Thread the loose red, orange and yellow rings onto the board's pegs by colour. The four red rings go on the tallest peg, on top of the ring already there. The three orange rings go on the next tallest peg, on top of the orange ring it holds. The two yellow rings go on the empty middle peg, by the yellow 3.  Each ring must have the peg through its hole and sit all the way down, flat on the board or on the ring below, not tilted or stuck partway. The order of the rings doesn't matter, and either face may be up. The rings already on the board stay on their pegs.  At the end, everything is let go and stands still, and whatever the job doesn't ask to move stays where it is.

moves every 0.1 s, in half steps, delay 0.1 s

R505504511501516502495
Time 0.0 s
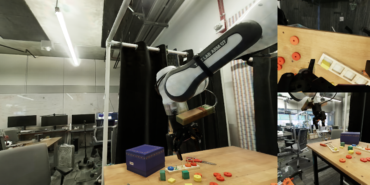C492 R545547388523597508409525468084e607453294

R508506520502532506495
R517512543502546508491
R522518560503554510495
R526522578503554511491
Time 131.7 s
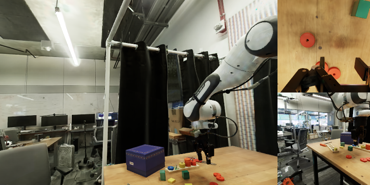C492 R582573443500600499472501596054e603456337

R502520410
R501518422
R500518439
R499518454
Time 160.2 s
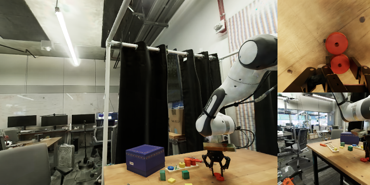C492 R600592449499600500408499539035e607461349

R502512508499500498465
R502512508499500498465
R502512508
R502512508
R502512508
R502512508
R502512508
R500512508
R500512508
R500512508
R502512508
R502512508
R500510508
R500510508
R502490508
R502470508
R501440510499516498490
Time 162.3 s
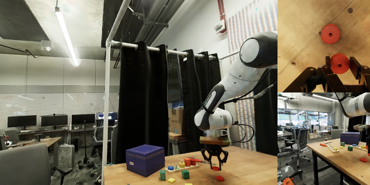C492 R600582453499600500415499552035e607460347

R459402563498546501490
R455436572498544501490
R465466557496532501490
R465486565494530500490
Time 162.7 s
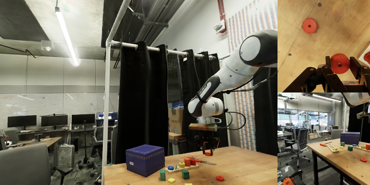C492 R594567462499600502429498571035e605461348

R465494571494532500490
R461494579496534499490
R465494571496530499490
R469494564496530499490
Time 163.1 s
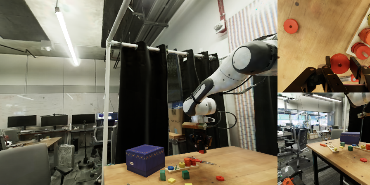C492 R590567471499600502439498579035e604465355

R476492553496528499490
R480490546495528497490
R483490539495524497490
R482490531496522499490
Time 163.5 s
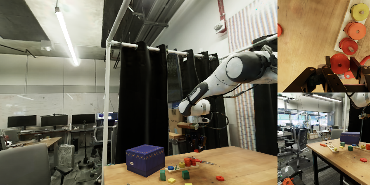C492 R586568479499600501450498587035e602470362

R486490523498518499490
R489492518498520499490
R490494516496526499490
R490496514496530499490
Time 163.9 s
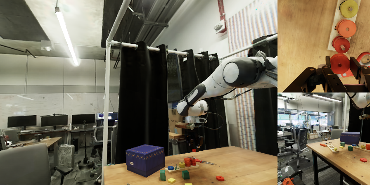C492 R585568482499600502457498590035e601473365

R487498512496530499490
R488496508496522499490
R489492503496514499490
R492488500496508501490
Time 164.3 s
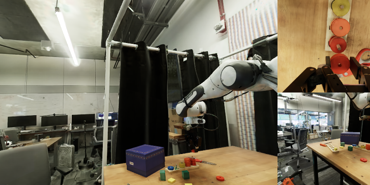C492 R584570484500600501468499595035e600475367

R493486498496506501490
R494486495496506501490
R494486495496506501490
R492488494496504501490
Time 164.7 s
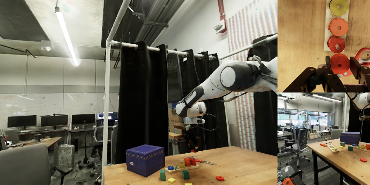C492 R584570485500600501469499595035e600475368

R492488494
R492488494
R492488494
R492488494
R493490496
R495492497
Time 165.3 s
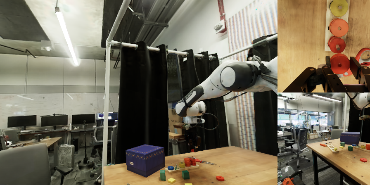C492 R584569484499600500470500595035e600475367

R498496499
hold
hold
hold
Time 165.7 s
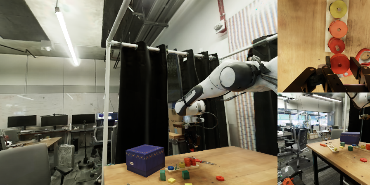C492 R583568484499600500470500595035e600475368

hold
R491506499
R482508497
R478516496
R479522498
R483524499
R492524500
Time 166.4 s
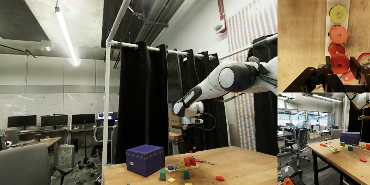C492 R580570483499600498470501595035e599476368

R497524503
R500522506
R500518506
R499516504
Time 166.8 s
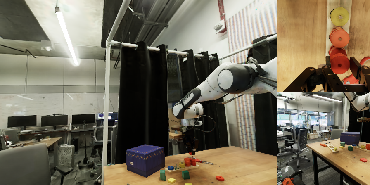C492 R580573483500600498470502595035e598477369

R501516504
R501512504
R501508502
R501506502
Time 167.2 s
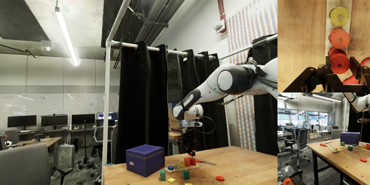C492 R579575483500600498470502595035e598477370

R501504502
hold
hold
hold
hold
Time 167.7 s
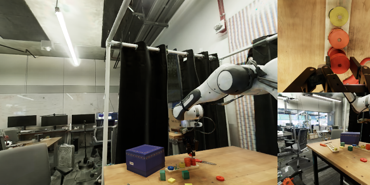C492 R579575484499600498470501596035e598478370

R501502496
R503498495
R503496495
R503496495
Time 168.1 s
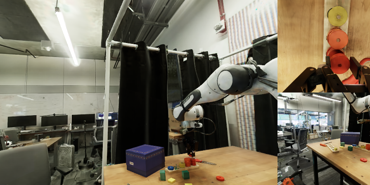C492 R579576484499600500470500596035e598477369

R502496493
R502496493
R502496493
R502496493
R502496493
R502496493
R503496495
R501496498
hold
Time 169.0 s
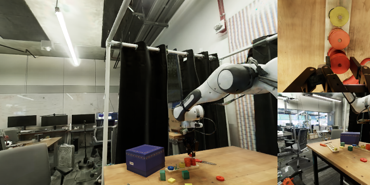C492 R579576483499600500470500596035e598477369

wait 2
R501504502
R501510502
R501516502
R501520504
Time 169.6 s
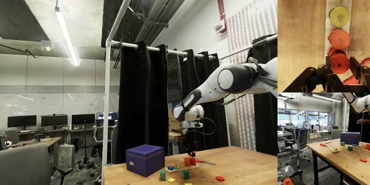C492 R579576483499600500470500596035e598477369

R501522504
R501528502
R500532500
R500534500
R501530502
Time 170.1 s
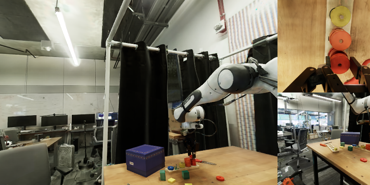C492 R580578482499600500470500596035e598477369

R499528504
R499526504
R500522506
R499516509
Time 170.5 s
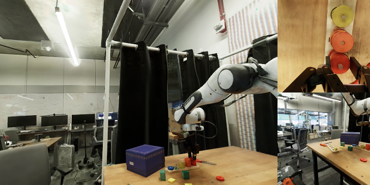C492 R580580482499600500470500596035e598477369

R499512509
R499512509
R499512509
R499512509
R499512509
R499512509
R499512509
R499512509
R499504509500500500518
R498498507500500500518
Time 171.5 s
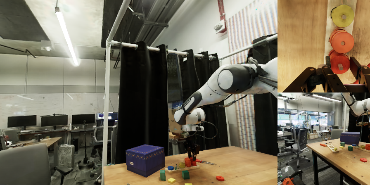C492 R580581482499600500470500596035e598477369

R500484506500500500518
R500468506500500500511
R503442497
R509424483
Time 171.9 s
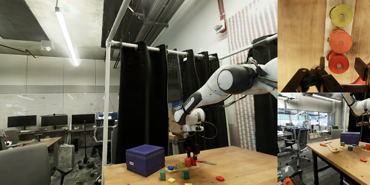C492 R580580483499600501470499596053e598476368

R522430449
R532440421
R539456400
R544470384
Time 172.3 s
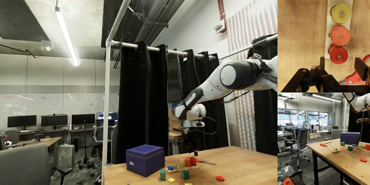C492 R582574480499600501471499596053e599473365

R545476380
R544482382
R545486382
R546490384
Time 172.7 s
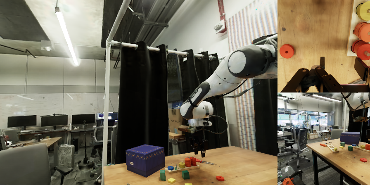C492 R588573465499600499472501596053e602464354

R547492385502494499500
R544504390502494499500
R542514397502494499500
R537520407502494501500
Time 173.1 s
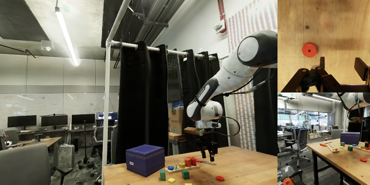C492 R594575452500600499472501596053e604459345

R530516428502494501500
R523516445504494501500
R517516461
R513516469
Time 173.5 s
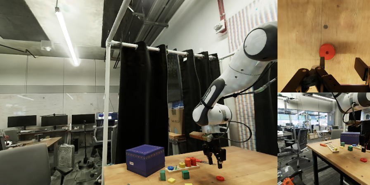C492 R597580445500600499471501596053e605457340

R513514475
R513508479
R512500484
R511500488
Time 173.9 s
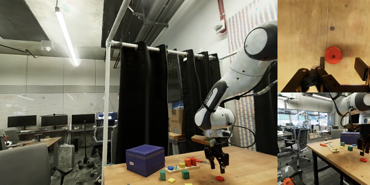C492 R597584442499600499471500596053e605457340

R510500491
R508504493
R508506493
R509502495
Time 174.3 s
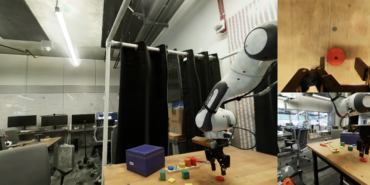C492 R597586441499600500471500596053e605457340

R508500498
R508496500
R508494500
R508494500
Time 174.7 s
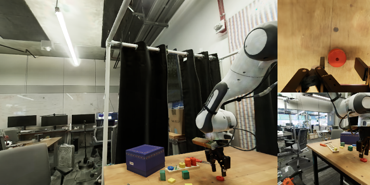C492 R597587440499600500471500596053e605457340

R508494500
R508494500
R504494499
R501494498
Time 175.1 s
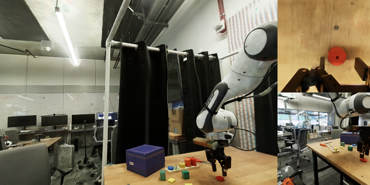C492 R599587441499600500470500595053e605457340

R499494496
R499494496
R499494496
R499494496
R499494496
R499494496
R499494496
R499494496
R499496498
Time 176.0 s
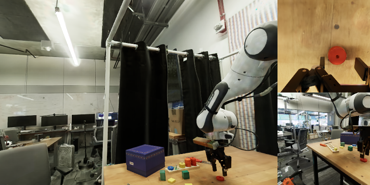C492 R599586441499600500469500595053e605457340

hold
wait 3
R499514498
R498524499
R498530501
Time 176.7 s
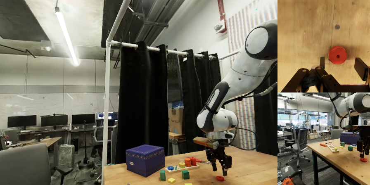C492 R599586440499600500469499595053e605457339

R499528502
R498528507
R499528509
R499530509
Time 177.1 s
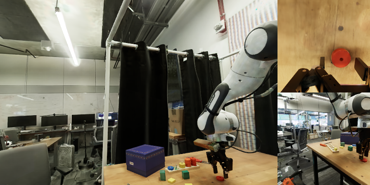C492 R599589439499600500469499595053e605457340

R499528509
R499528509
R499526509
R499522509
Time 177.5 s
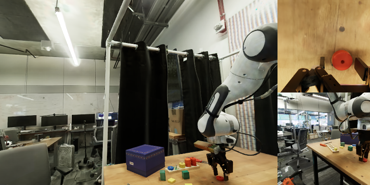C492 R599591439499600500469499595053e605458342

R499518509
R499514509498500501460
R499512509498500501460
R499510509500500500460
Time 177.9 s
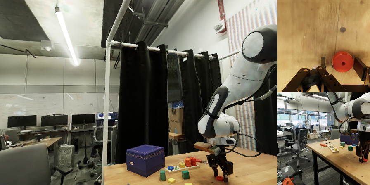C492 R599593439499600500469500595042e605458343

R497506511500500500460
R499508509498500501464
R499508509498500501465
R499508509498500501464
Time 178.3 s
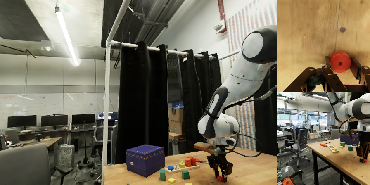C492 R599593439499600500469499595036e605458343

R499508509
R499508509
R499508509
R498508507
R497508505
R499508502
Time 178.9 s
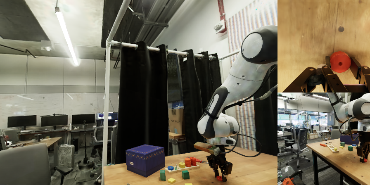C492 R599593440499600501469499595036e605458343

R499508502
R499508502
R498508501
R498508501
R498508501
R498508501
R498508501
R498508501
R498508499
R499508498
R499490498
R499472498
R498444499
R498416501
R492384515
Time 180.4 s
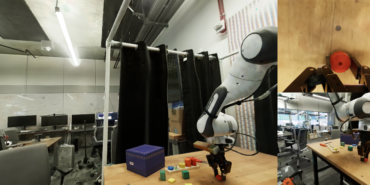C492 R599591441499600500469500595036e605458343

R487362527
R480376546
R472400561
R470428566
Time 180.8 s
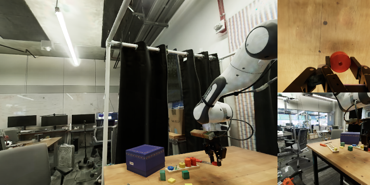C492 R598575447499600500469499595036e605457340

R467458577
R466478586
R465490592
R463496597
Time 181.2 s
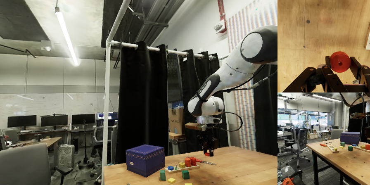C492 R593568459499600501467499594036e604460346

R463496597498506499490
R465494590498506499490
R472492571498506499490
R477492561498506499490
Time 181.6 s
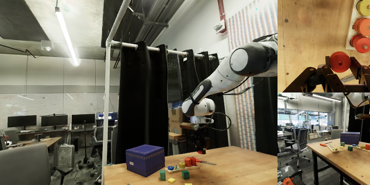C492 R589568470499600501467499594036e602465355

R482490550498506499490
R484488543498506499490
R484488536498506499490
R486488529498506499490
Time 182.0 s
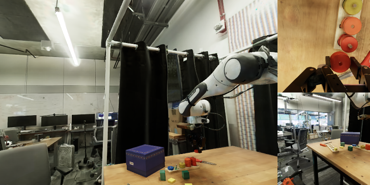C492 R587569478499600501467499594036e601470362

R488488522498506501490
R489492518
R490494516
R488498514498506501490
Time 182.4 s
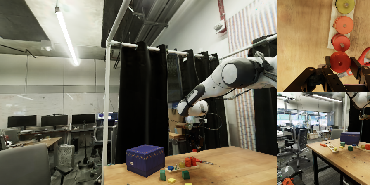C492 R586569482499600501467499594036e600473365

R489498512498506499490
R490494507498506499490
R493490504498506499490
R494488500
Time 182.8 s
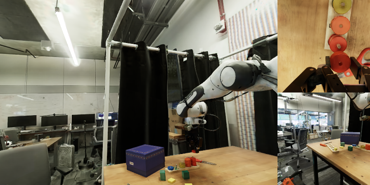C492 R585571484499600500467499594036e600475367

R496486499
R495486497
R495486497
R494486495
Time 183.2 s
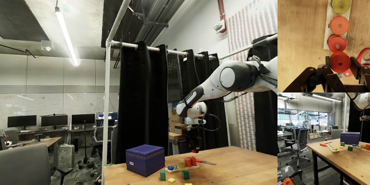C492 R585570484499600500467500594036e600475367

R496486495
R496488495
R496488495
R496488495
R496488495
R496486495
R497488497
R498490499
R499492498
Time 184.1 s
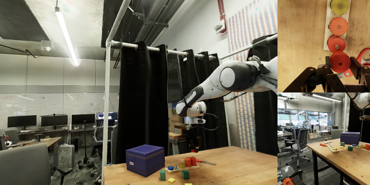C492 R585570484499600500469500595036e600475368

R501494498
R501494498
R501494498
R501494498
R501494498
R501496498
R501496498
